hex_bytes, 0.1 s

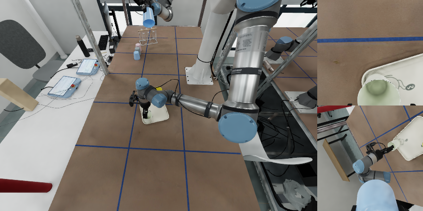R -68 307 913, 8 53 -84, 49 72 50, 65. L -94 797 494, 0 100 0, 6 0 100, 87. Camera 914, -1 82 58, 100 1 0

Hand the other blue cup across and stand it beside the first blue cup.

8E583F83B7ED850880B70804806802800800800001
